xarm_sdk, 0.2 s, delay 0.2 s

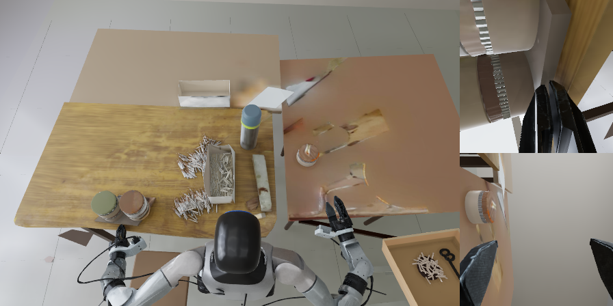R 211 -314 160, 95 30 6, -6 -2 100, 79. L 116 427 43, 92 21 -34, -33 -7 -94, 0. Camera -107 21 1093, 46 2 -89, 5 -100 0
right.set_servo_cartesian([210.6, -314.3, 159.8, 86.4, 0.0, 107.6])
right.set_gripper_position(818)
left.set_servo_cartesian([115.6, 426.6, 43.1, -109.7, 0.4, -77.4])
left.set_gripper_position(0)

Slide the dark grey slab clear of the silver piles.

right.set_servo_cartesian([208.0, -313.2, 145.0, 90.3, -0.1, 107.6])
right.set_gripper_position(829)
left.set_servo_cartesian([136.3, 426.5, 48.8, -108.0, 0.0, -78.1])
